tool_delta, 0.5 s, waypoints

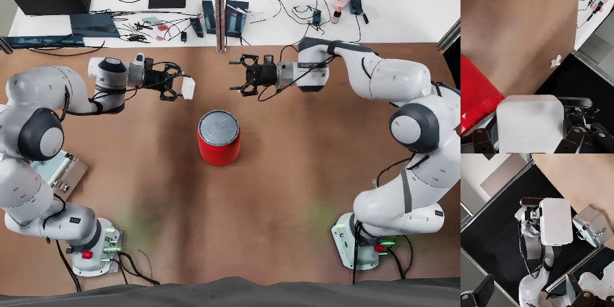R 7 873 687, -100 0 -4, 3 76 -64, 87. L -159 968 711, 93 35 5, 23 -72 66, 74. Camera 1245, 1 92 40, 100 -1 0

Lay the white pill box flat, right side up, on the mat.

R500501500500500500501 L572421490550541500460
